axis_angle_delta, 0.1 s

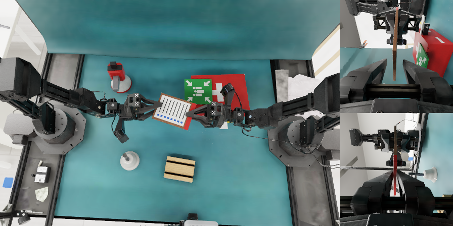R 33 -44 190, 3 100 1, 2 1 -100, 4. L 58 64 190, 10 -100 1, 0 -1 -100, 26. Camera -254 9 988, 34 2 -94, 5 -100 0

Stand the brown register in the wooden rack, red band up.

right position: -1.7 -2.7 0.2; rotation: -0.86 -0.50 0.11 1.9; gripper: 0.0
left position: 0.1 2.7 -0.3; rotation: 0.14 0.13 0.98 0.7; gripper: 2.8
